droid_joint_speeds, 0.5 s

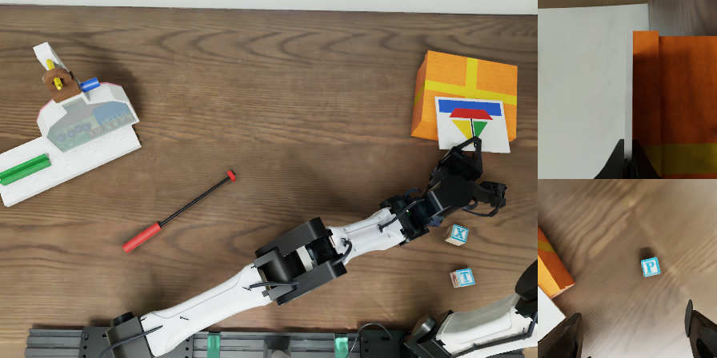R joints -42 104 101 -60 0 0, 329 -549 233, 33 -31 -89, -67 -74 1, 60. L joints -65 170 136 32 -28 89, 388 -388 85, 80 -60 -3, -2 3 -100, 3. Camera 27 30 892, 33 -1 -95, 1 -100 2

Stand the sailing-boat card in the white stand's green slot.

[0.00, 0.00, 0.00, 0.00, 0.00, 0.00, 0.38, -0.09, -1.02, -1.44, 0.15, -0.43, -0.73, 1.00]
